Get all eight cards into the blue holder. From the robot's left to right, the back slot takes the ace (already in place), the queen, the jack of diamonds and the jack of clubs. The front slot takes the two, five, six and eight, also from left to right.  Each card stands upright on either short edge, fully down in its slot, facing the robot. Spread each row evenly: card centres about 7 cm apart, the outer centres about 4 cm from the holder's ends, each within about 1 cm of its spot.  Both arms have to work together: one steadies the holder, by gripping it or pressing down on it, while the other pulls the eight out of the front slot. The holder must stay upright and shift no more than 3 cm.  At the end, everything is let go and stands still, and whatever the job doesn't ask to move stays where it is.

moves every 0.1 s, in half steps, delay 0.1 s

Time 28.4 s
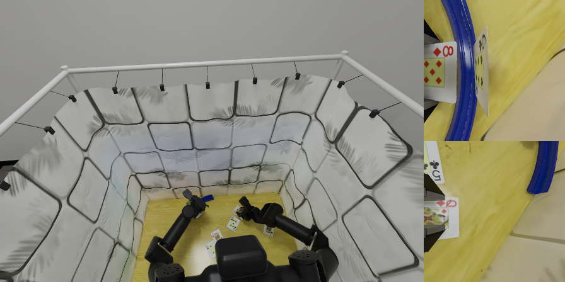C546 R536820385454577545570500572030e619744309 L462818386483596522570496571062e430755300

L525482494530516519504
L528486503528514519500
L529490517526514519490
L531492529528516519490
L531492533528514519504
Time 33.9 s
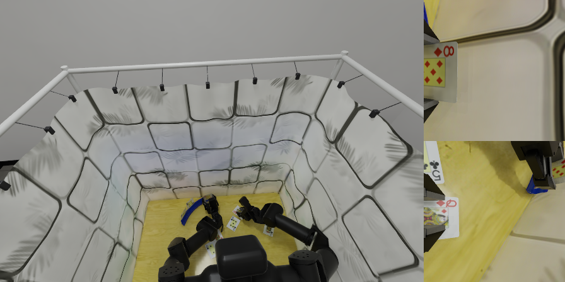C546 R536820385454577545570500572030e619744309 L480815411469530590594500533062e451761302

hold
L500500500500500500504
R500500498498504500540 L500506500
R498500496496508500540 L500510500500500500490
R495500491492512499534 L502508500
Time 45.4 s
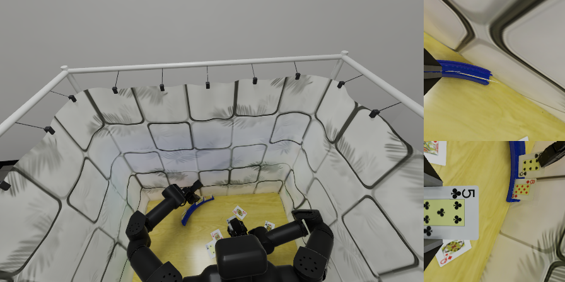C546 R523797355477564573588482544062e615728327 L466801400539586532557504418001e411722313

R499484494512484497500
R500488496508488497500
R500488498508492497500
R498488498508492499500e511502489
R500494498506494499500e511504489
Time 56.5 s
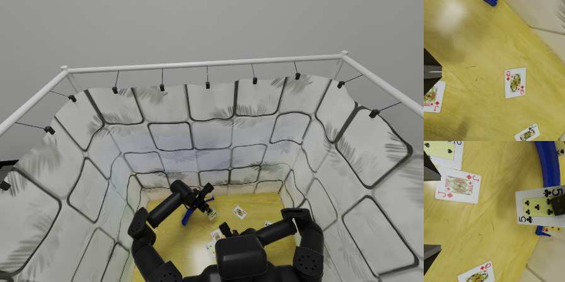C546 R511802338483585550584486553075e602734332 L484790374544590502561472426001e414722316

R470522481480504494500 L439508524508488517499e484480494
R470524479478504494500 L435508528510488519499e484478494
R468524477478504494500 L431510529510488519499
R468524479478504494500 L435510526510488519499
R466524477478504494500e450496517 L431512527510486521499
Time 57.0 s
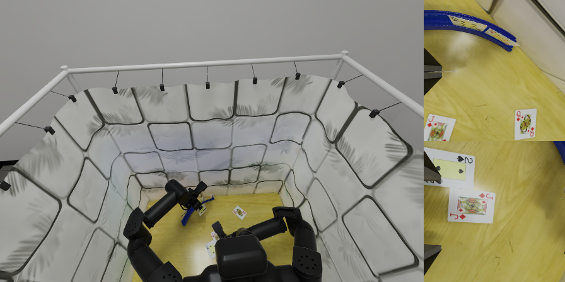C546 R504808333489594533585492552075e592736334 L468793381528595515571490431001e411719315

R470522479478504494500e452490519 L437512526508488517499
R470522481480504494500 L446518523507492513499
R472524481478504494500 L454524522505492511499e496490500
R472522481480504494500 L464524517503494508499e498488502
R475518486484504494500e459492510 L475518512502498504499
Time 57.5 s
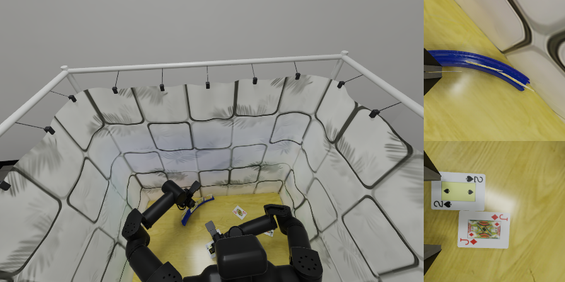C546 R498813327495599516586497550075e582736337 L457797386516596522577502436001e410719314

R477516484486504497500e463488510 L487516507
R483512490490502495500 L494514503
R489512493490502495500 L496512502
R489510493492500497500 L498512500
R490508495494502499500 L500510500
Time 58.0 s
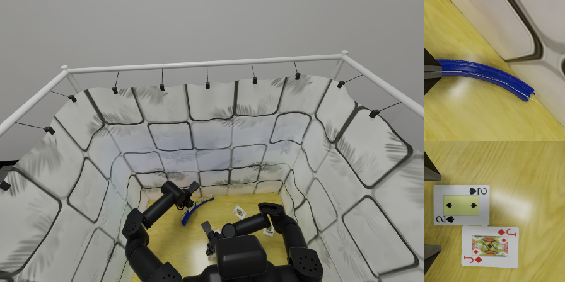C546 R494816324499600505588499548075e574735338 L453800388515596523577503437001e410718314

R491506491494502499500 L500508500
R491508489492502497500e479490506 L502508498
R489508489492500497500e477488508 L502510498
R494506499 L502506498
R498504500
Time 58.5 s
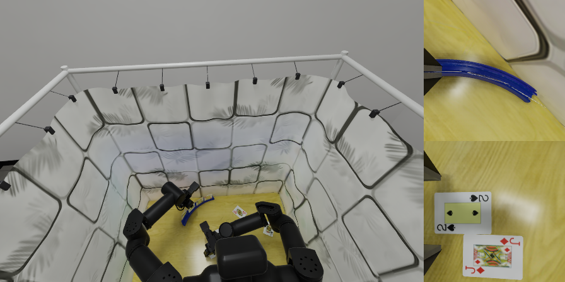C546 R491817323500600500588500547075e571734339 L453802388515596522577503437001e410719314

hold
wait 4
R500510500 L502502500
R500520502 L502504500500498502499
R500534502 L502506500
R500538500 L502504500
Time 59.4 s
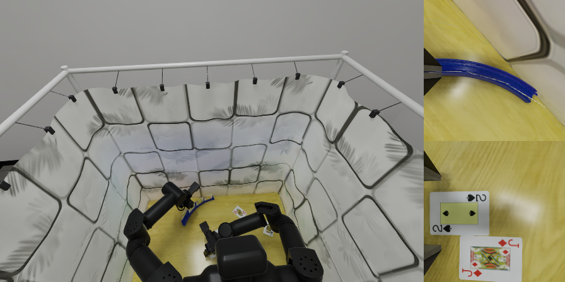C546 R491821323500600500588500547075e570735338 L454802388514596522577503437001e411719314

R502534500 L498504502
R502524500
R500520500 L498504500
R500518500 L500504500
R500518500e501518488 L500504500
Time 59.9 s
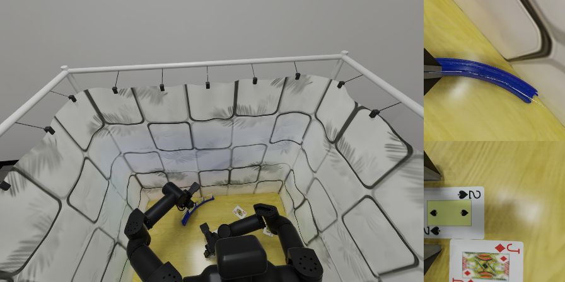C546 R491827323500600500588500547075e569737337 L454803388514597522578503437001e411720315

R500512500e503518488
R500504496 L498506500
L498508500
R502500502500500500483 L498510500
R500500500500500500483 L498508502
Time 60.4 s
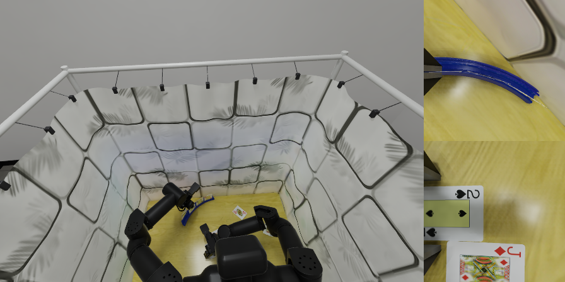C546 R491829323500600499588500548071e569739335 L454804388514596522578503437001e411720315

R500500502500500500488 L498508502
R502502498500500500495 L498508500
L498508498
L498504500
R502502498500500500506
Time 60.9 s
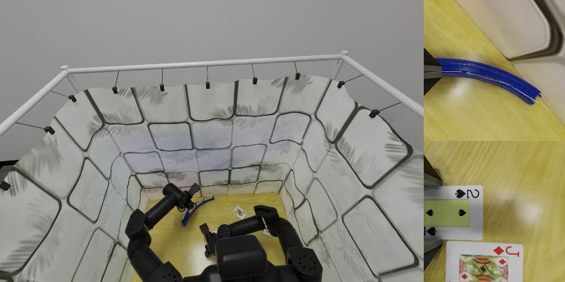C546 R491828323500600500588500548062e569739336 L454806388514597522578503437001e412721315

hold
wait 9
R502496498 L500504500
R502490498 L500510500
R504478502502500500500 L500510498
R503466508506500503500 L500506496
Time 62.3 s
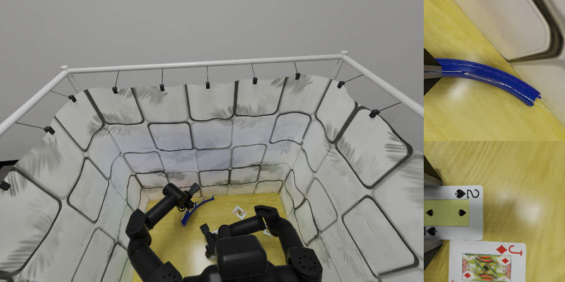C546 R492827323500600500588500548062e570738336 L453807389514596523578504437001e412721315

R506458517510500505500 L500502496500500500520
R510458521514498505500 L500502498500500500520
R517460528520496506500 L500498498500500500516
R523462530524496506500 L500494498500500500505
R531466531525496506500 L500478498
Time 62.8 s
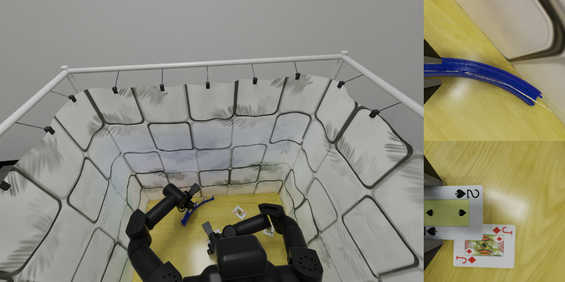C546 R496818328496599514587497550062e578736338 L454807388514596523578504437020e411721315

R533466531525494508500 L498466498
R533466531527494509500 L502448500500500498500
R533468533527494509500 L504440498
R531468529525494506500 L521444490501504490507
R533468531525496506500e538472506 L536454479500506480507
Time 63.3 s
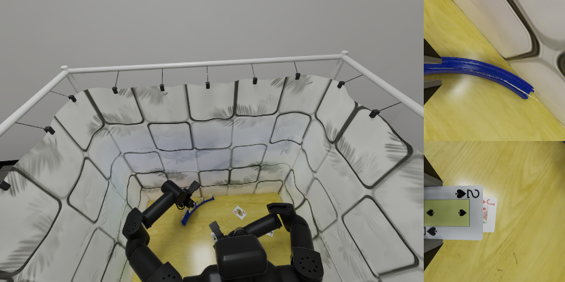C546 R504811336488593536585491553062e589732338 L456795387517596522577501436022e409718314

R531468531525496508500e536472503 L550470465497508472505
R533470531525496506500 L556478461497508470500
R520480520516498504500 L537492469498506480500
R518480520516496504500 L539492470498506480500
R523472528524496506500 L552486463497508474500
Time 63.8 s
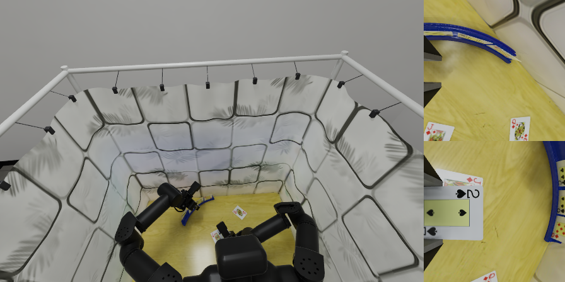C546 R511805342481583552583486553062e598728337 L467790380539590519571483432026e404717308

R522478522518498506500 L541490468496506478500
R522480518516498506500 L541490468498506478500
R524472526522496506500 L552486463497508472500
R522480520516498504500 L541490466496506478500
R520480520516498504500 L539492468496506478500
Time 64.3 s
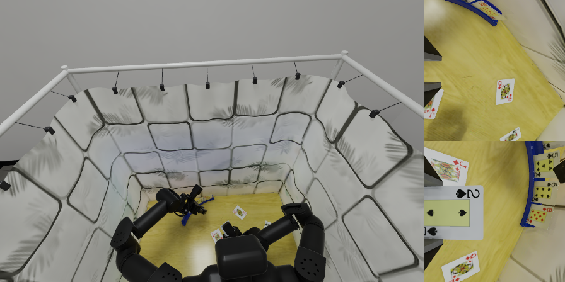C546 R516801346476574563583481553062e605726335 L479787372557581514562468428026e402719304

R522474526520496506500 L552486461497508472500
R520480520516498504500 L541492468498506480500
R518482518514498503500 L541492466496506480500
R518478520518498506500 L552484463497508472500
R516484518512500503500 L537492469496506480500
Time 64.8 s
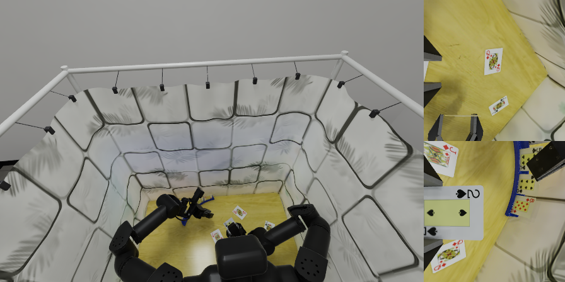C546 R521797351471563572582477552062e611724332 L490783365574567508549455426026e400722300

R509490511506500503500e520504484 L537494467496506480500
R505486511508498503500e520504484 L552484463497508472500
R505490509506500503500 L541492466496506480500
R500494504 L539500476497504486500
R498496504 L544502480497504486500e514532497
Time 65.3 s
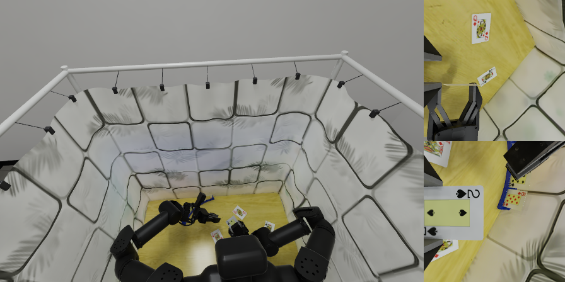C546 R524795353470558576582475552062e615724329 L500781357586552503536445424026e400726298

R500494504 L542504478497504488500e514532497
R500494504 L531508487499502494500
R498494504 L524510496
R498496504 L522510498
R498496502 L516510498
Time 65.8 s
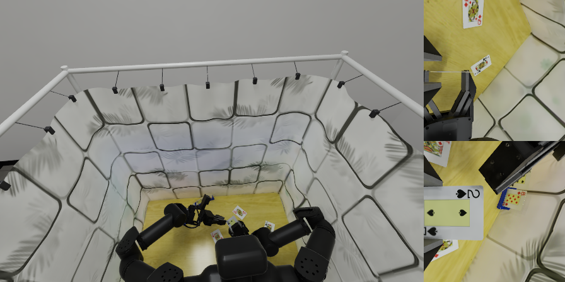C546 R524795353470558576582476552062e616724329 L510782354589546500530442424026e404732298

Re505508490 L514510499
Re507510491 L510508499
L510506499
L510508499
L512508499
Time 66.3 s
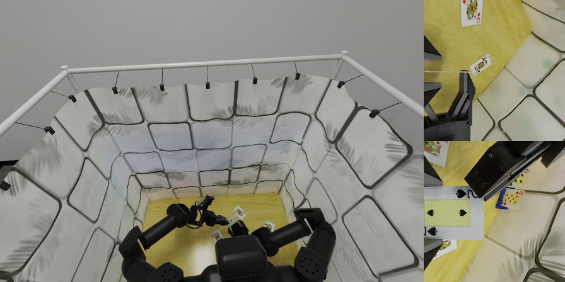C546 R523794354470558576582476551062e616725328 L512783354589546500530442424026e405733299

L508508499
L504504498
hold
hold
hold
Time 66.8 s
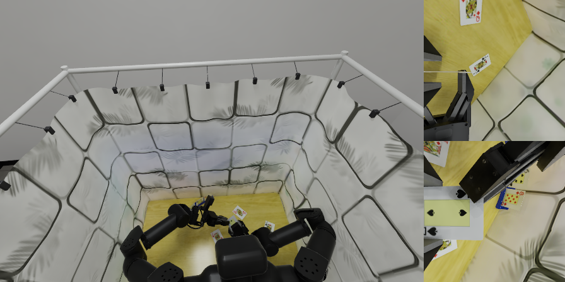C546 R523794353470558576582476551062e616725328 L513784354589546500530442424026e406734300

hold
L500500498500502498500
L500500498500502498473
L500500500500500500473
L500500500500500500483
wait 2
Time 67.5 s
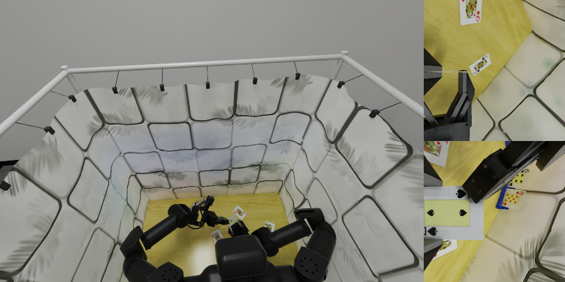C546 R523794353470558576582476551062e616725328 L513784354589545500530442424001e406734300

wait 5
R500500500500500500514
R500500500500500500513
R500500500500500500510
hold
hold
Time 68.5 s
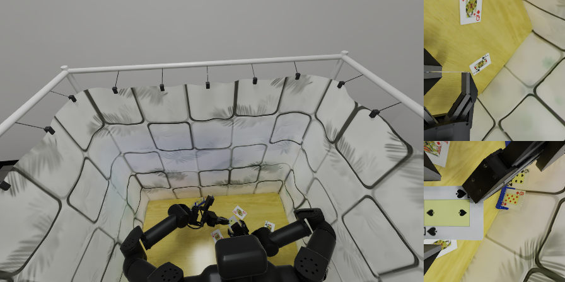C546 R523794353470558576582476551075e617725328 L513784354589545500529442424001e406734300

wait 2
R505496494 L491500507500498502499
R507490489498500498500 L482500516502496502499
R515496493490498495500 L455504524505490511499
R518504506485498492500 L433508528506484517499
R513500511490500495500 L452504517505488513499
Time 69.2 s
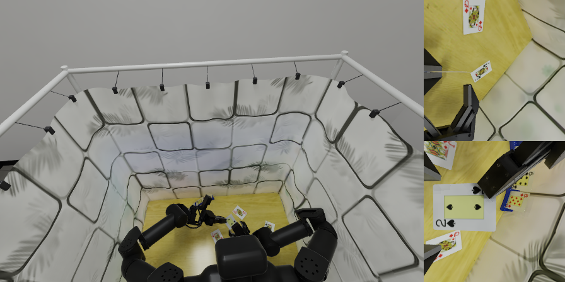C546 R526795352471564571581477554075e618723327 L506786358586551507538446425001e404732298

R508502519490498495500e510488497 L455504510505488513499
R512514521483498490500e508484499 L441508506508482519499
R513512527487500493500 L439508506506482517499
R511512533487498493500 L443508503506484517499
R519522536481498490500 L435510508508482521499
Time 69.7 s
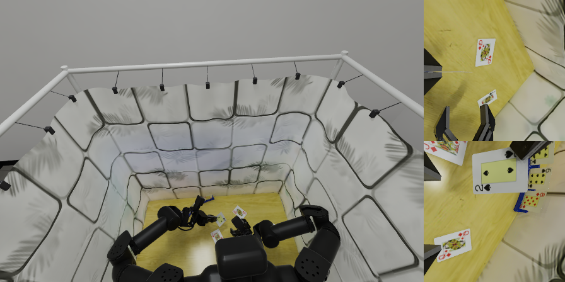C546 R528798355473575561578480559075e619718328 L493788360576562521555457428001e397727291

R512512537489500491500 L447506505507484515499
R511512535487500491500 L447506503505484515499e483490468
R511520533481498490500 L435510504506482519499
R510510537487498493500 L445508505506484517499
R511512535485498492500 L445508505506484517499
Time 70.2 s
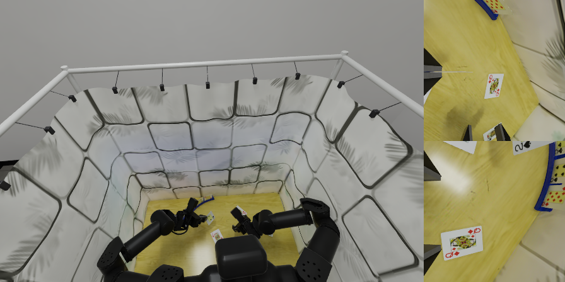C546 R532803362479585548576483563075e617714332 L477790362561571536571472436001e393723283

R513520535481498490500 L437508506508482519499
R510514537487498491500 L445508505507484515499
R511514535487498491500 L447508503507484515499
R513520535481498490500 L435510506508482521499
R511514533485500492500 L445508505504486517499
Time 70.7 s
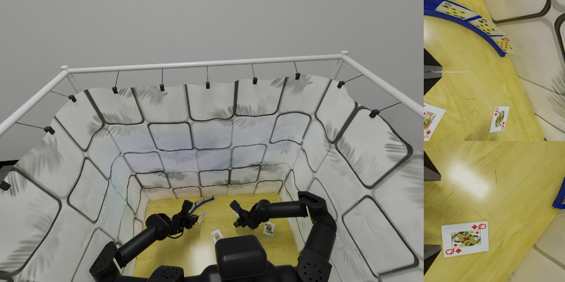C546 R535809369485594532573489568075e611710337 L462792364542576549584488447001e390719278

R511514535485498490500 L447508505505484515499
R513520533481496490500 L437512506508480519499
R511514533487498491500e466504517 L447510503506484517499
R511514529487500491500e466506515 L460516502503490510499
R506516523485500492500 L461518504503492508499
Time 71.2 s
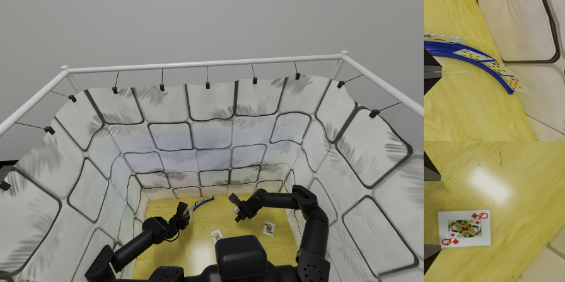C546 R538813375492598517570493571075e603709341 L450794366526578558590502457001e389717275

R508514525487500493500 L459522504501492508499
R508510521492500495500 L472516503501494506499
R508510521492500495500 L482516502
R508510517491498493500 L490518501
R506508519493498493500 L492518499
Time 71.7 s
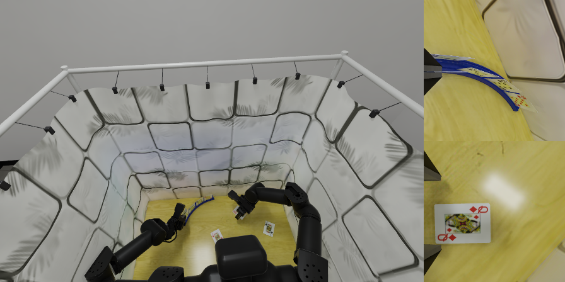C546 R539816379496600507569498572075e594709344 L444799367520578560592507461001e389717274

R504506517494498495500 L496516502
R507506515494500495500 L496514502
R507506515494500495500 L498512500
R507506515494500495500 L498510500
R505504513494500497500 L500508498
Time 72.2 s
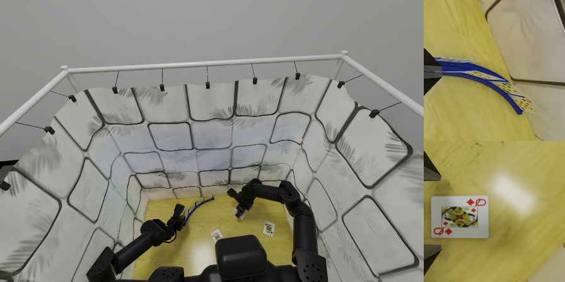C546 R540818382499600501569500572075e588710346 L443802367520578560592507461001e389718274

R503502508 L500504498
R501500506
hold
hold
hold
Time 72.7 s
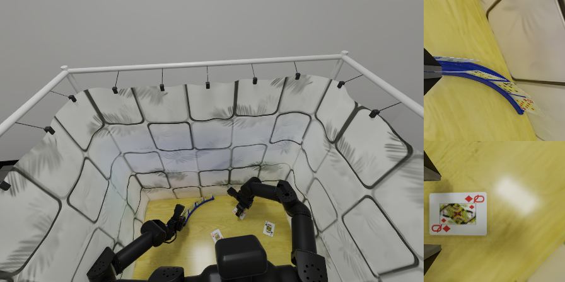C546 R541818383499600499569501572075e585710346 L443802367520578560592507461001e389718274

hold
R500522504502498498500 L498502500
R497538506 L496504500
R496540500 L496502500
R500534500 L498502500
R500528500 L498502500
R500526498 L498504500
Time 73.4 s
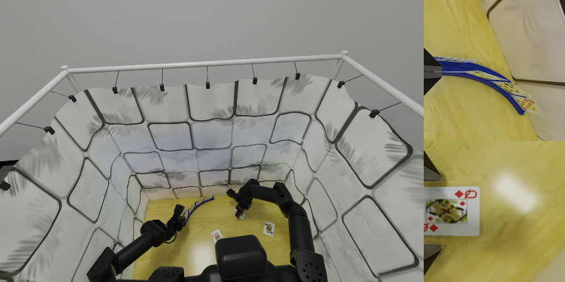C546 R540825384500600500568500573075e582714346 L443803367520578560592506461001e389718274

R500522498
R500516498
R500508498 L502504500
L502506500
R498502500500500500483e504512496 L502508500
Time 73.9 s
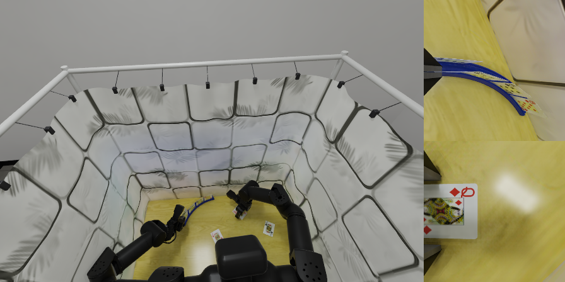C546 R541828384500600500568500573075e580716346 L443804367520578560592507461001e389719274

R498502498500500500483e506512497 L500508500
R498502496500502502488 L500508500
R502500500 L500508500
L500508500
L500510500
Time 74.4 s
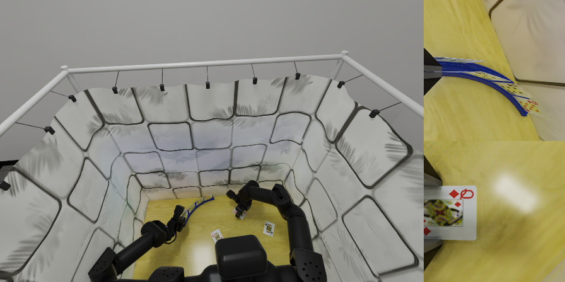C546 R540828384500600500568500573062e581717345 L442805367520578560592507461001e389720274

R504502498500500498506 L500506500
hold
hold
hold
R502494498 L500506500
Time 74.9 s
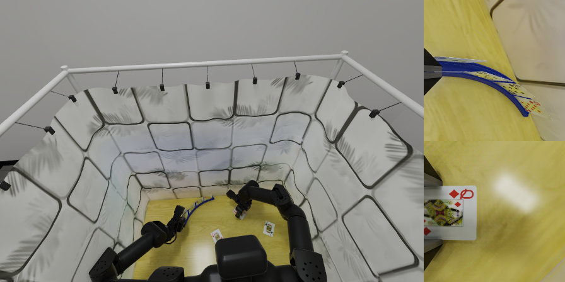C546 R540828384500600501568499573062e581717345 L442806367520578560592507461001e390720275

R502488498 L500510500
R496476498502500502500 L500508498
R492464499506500505500
R488458495509502507500 L500502498500500502514
R485458490513502507500 L500502498500500502508
